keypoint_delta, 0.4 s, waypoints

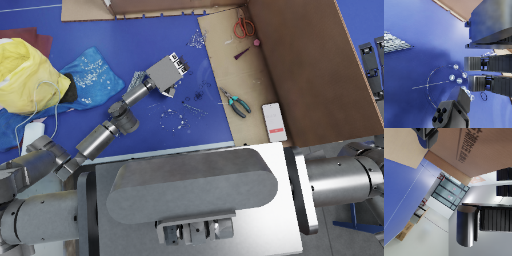R 470 565 258, -12 34 93, 3 94 -34, 124, tips -60 -28 152, -103 -170 146, -79 -190 142, -5 -90 64. L -78 874 383, -9 97 23, 46 -17 87, 8, tips -57 97 112, -56 112 111, -29 127 116, -11 105 32. Camera 910, 0 99 17, 100 0 0

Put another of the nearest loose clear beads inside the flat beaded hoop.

R500500500i500500500m500500500 L501504502498502496503500504i500501501m500500500r500500500
